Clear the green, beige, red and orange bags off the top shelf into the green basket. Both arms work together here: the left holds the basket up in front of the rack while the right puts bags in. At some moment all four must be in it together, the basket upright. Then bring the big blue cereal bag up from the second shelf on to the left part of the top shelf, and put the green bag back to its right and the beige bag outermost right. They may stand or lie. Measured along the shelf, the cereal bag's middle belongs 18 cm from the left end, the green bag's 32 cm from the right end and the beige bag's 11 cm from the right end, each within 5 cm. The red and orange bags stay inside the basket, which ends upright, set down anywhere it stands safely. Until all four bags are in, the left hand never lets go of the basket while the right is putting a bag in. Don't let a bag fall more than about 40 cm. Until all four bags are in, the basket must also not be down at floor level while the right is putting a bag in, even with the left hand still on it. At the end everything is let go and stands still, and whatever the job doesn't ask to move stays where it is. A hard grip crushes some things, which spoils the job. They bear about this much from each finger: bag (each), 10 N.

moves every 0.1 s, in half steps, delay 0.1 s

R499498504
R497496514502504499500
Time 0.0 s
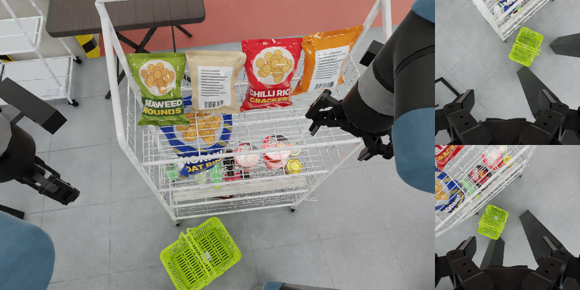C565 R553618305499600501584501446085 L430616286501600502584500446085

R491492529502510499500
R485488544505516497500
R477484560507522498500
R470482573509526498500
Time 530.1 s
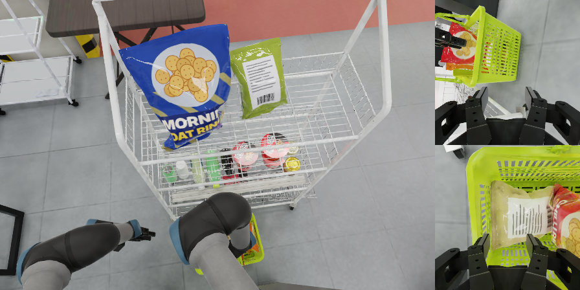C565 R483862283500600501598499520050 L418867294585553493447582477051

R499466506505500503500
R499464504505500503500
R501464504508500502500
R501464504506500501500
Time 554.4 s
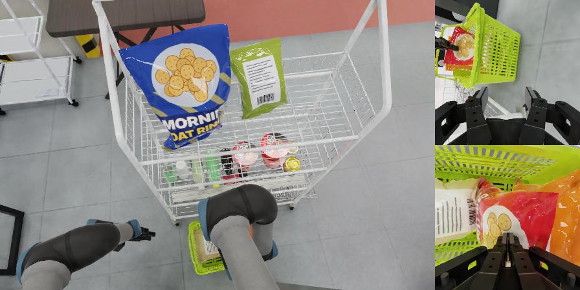C565 R522865289524597507593475526001 L418867294585553493447582477051

R507504504
R505504503
R505504503
R505502503
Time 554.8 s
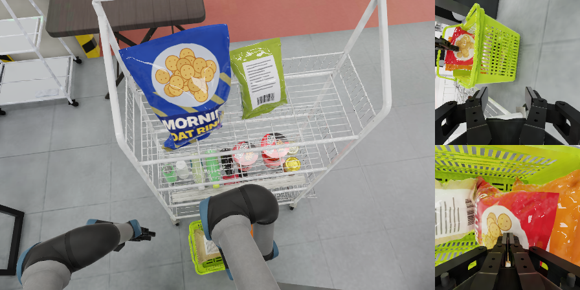C565 R523866289524597507593475526001 L418867294585553493447582477051

R507502504
R507504504
R507504504
R505504503
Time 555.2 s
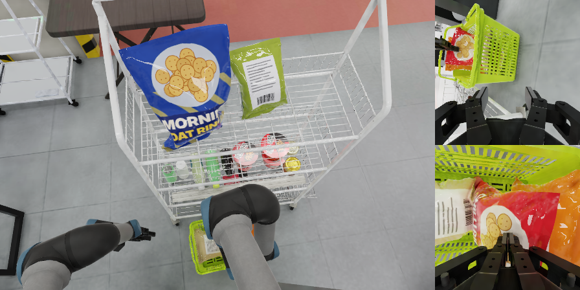C565 R524866290524597507593475526001 L418867294585553493447582477051

R505502503
R505502503
R505502503
R505504503
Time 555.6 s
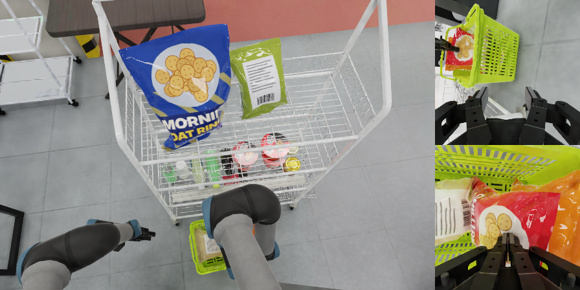C565 R525866290524597507593475526001 L418867294585553493447582477051

R503502503
hold
hold
hold
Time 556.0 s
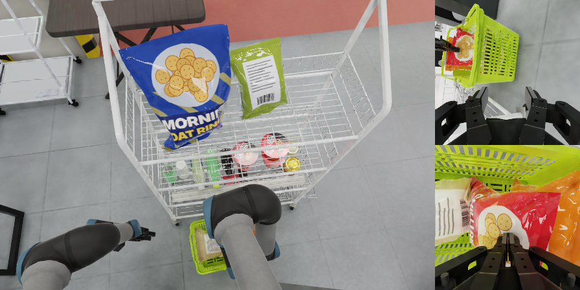C565 R525867290524597507593475526001 L418867294585553493447582477051

hold
R501502504
R501504506
R502506509
R504506509
